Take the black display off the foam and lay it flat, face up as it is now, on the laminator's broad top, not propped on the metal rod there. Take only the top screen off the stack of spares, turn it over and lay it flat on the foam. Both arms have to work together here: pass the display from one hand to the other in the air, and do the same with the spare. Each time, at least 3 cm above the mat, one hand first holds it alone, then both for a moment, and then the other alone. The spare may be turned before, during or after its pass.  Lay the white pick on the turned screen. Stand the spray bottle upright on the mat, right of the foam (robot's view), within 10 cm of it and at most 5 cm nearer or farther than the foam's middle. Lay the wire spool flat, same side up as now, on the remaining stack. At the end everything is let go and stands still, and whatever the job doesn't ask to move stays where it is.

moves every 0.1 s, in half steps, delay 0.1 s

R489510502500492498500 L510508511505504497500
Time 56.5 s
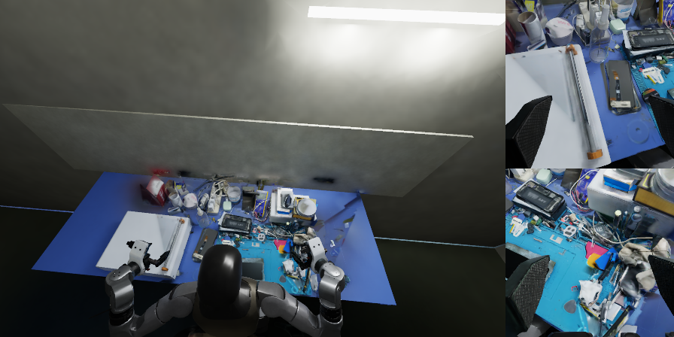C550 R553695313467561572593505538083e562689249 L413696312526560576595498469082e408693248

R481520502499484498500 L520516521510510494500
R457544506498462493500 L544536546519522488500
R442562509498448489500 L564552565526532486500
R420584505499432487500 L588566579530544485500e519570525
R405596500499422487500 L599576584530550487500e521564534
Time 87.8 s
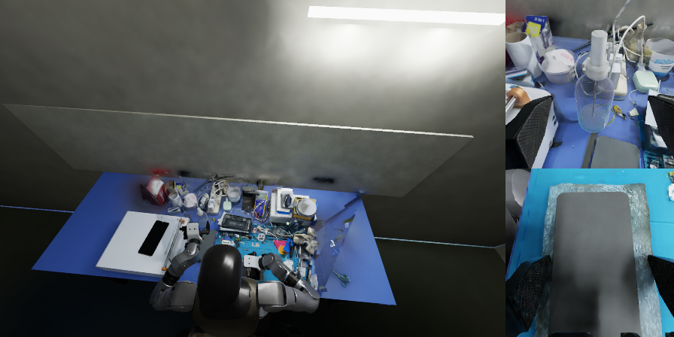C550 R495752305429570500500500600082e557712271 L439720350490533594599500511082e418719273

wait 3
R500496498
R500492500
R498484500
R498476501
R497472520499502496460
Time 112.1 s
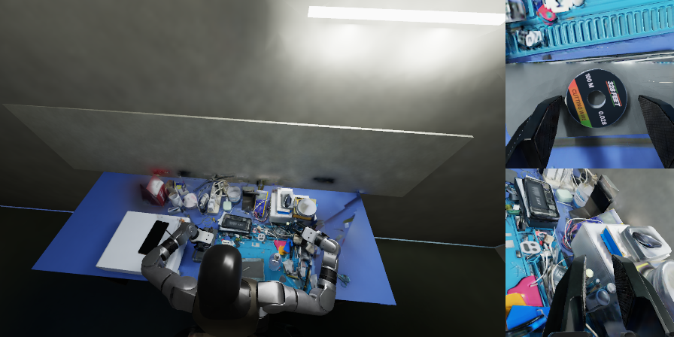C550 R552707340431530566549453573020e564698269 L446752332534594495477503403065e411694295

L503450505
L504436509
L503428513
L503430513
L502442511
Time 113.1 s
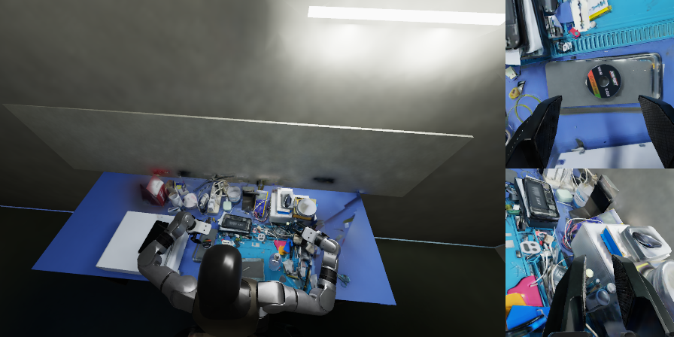C550 R552707340431530566549453573020e564698269 L446734336533594495476503403065e411688297

L501496502
L501496502
L504498501
L502498500
hold
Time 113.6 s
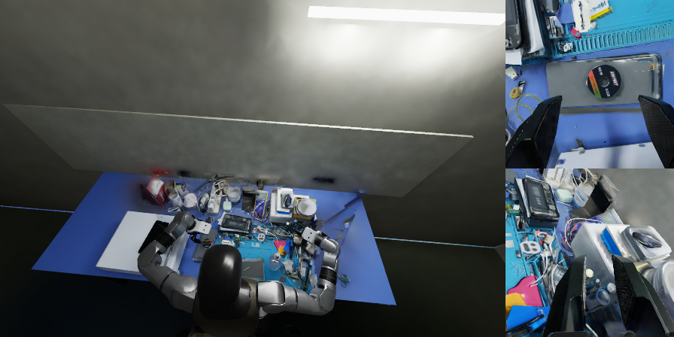C550 R552707340431530566549453573020e564698269 L447733336534594495477503403065e411688297

hold
hold
hold
hold
hold
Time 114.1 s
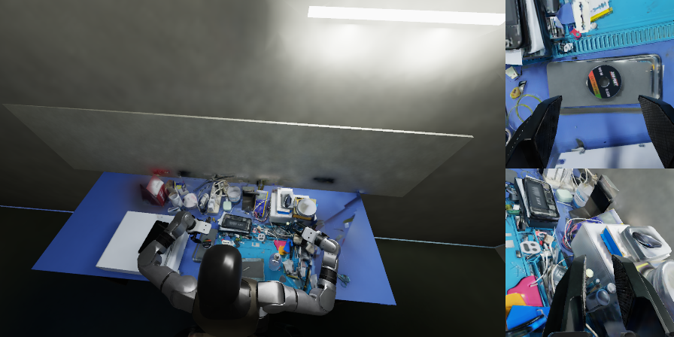C550 R552707340431530566549453573020e564698269 L447733336534594495477503403065e411687297

hold
hold
hold
hold
hold
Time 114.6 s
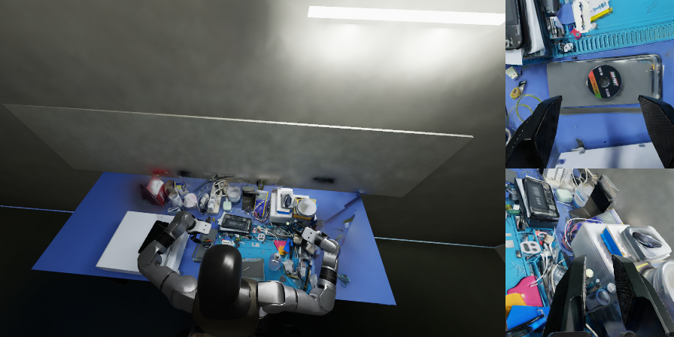C550 R552707340431530566549453573020e564698269 L447733336534594495477503403065e411687297

hold
hold
hold
hold
hold
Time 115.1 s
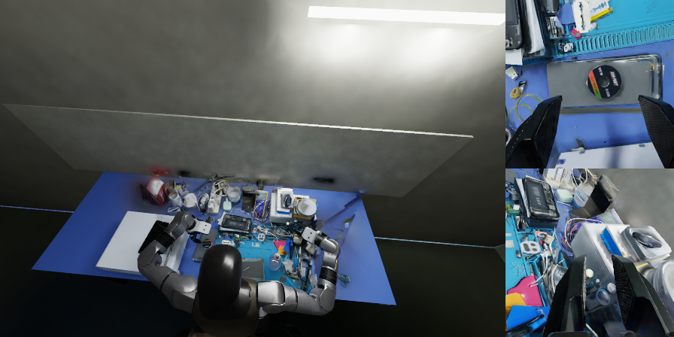C550 R552707340431530566549453573020e564698269 L447733336534594495477503403065e411687297

done
